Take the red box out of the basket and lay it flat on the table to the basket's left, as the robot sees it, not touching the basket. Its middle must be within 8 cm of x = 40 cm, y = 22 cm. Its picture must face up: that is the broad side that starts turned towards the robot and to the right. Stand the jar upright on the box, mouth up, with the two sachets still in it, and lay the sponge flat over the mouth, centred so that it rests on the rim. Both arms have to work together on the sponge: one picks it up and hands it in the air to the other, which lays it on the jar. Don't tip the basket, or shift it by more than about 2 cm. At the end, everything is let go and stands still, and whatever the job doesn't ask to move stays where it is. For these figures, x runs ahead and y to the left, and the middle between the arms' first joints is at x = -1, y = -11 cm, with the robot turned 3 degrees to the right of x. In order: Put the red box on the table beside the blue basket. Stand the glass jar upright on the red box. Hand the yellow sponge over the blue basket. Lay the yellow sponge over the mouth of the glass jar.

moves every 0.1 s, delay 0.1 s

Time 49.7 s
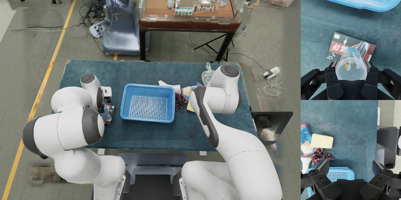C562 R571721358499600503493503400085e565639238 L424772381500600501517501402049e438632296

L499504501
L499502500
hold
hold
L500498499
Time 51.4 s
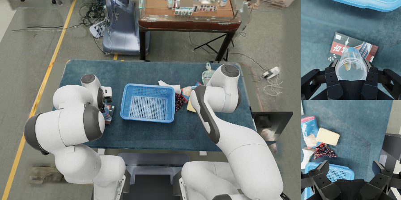C562 R572725365497600507514508401085e566637243 L424775383500600501518501402049e438632299

R510548557499460497500 L501511497
R512546559499460497500 L501508497
R512549559500459496500 L501506498499500500536
R511553558501459496500 L501505498499500500536
R510563554501460497500 L501492498499500500536
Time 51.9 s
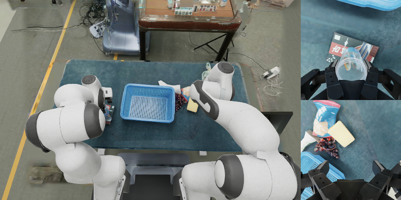C562 R574740382495600508561510421085e571631268 L424777382500600500518500402053e438633300

R507570551501460498500 L501478498500500500528
R506576546501462499500 L501455498500500500516
R506579543501463498500 L501435498
R506568536501470498500 L500430497
R504557530500477498500 L499435496
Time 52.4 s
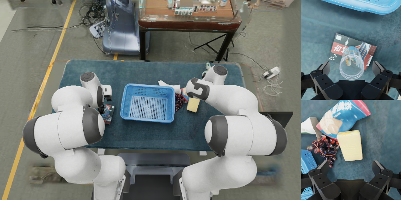C562 R577764396492599509591510461085e569633295 L424769383501600500518500402085e438632295

R501536523500486499500 L498456494
R499519517500493499500 L497476493
R499508513501497500500 L496490493498500503500
R499502509 L496497493497500503500
R500502507 L496497494497499502500
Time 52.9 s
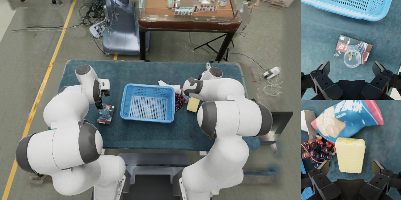C562 R577775401493600507597508475085e566638309 L425756383502600502517501401085e439630283

R500503506 L497497497
R500504505 L497496499
R500504504 L498495501
R501504503 L499496501
R501504502 L500497501
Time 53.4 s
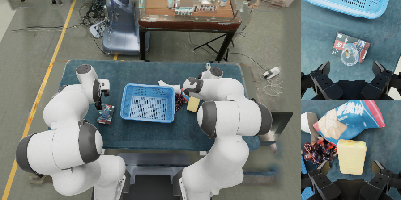C562 R577775402492599508597509476085e566638310 L424756382501600499518499402085e439630283

R501502501
hold
hold
hold
hold
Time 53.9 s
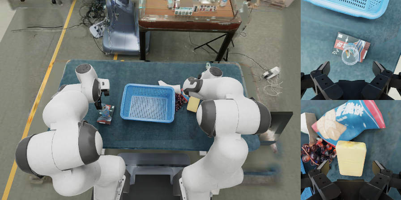C562 R577776403493599508597509476085e566639311 L424755382501600500518500402085e439630282

R499502501498502498500
R499506502497504496500
R499514503496504495500
R499522503495504494500
R500528502496502495500
R501531502497502495500
R502530502498501496500
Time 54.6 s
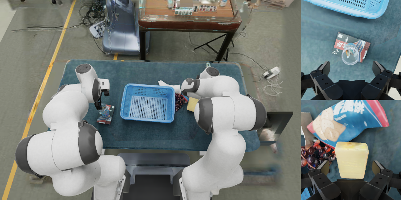C562 R576781403495600505596506473085e565641315 L424755382501600500518500402085e439630282

R501528503499501497500
R500518503
R500509503
R500502503
R500499502
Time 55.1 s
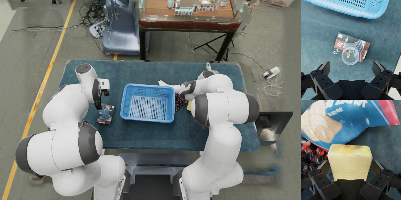C562 R577789403498600504596503473085e564645322 L424755382501600500518500402085e439630282

R500498502
hold
hold
hold
hold
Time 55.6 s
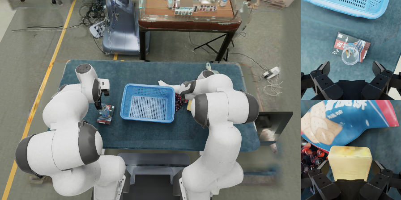C562 R577789404498600504596503472085e564645322 L424755382501600500518500402085e439630282

hold
hold
R501499499500500499460
R501499499500500499460
R501498499500500499460
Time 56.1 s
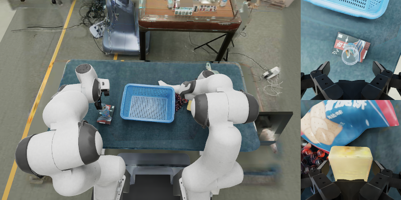C562 R577789404498600504596503471077e564645322 L424755382501600500518500402085e439630282

R501498499500499499460
R501498499500499499460
R501497499500499500460
R501484498499501500460
R500470497499503501490
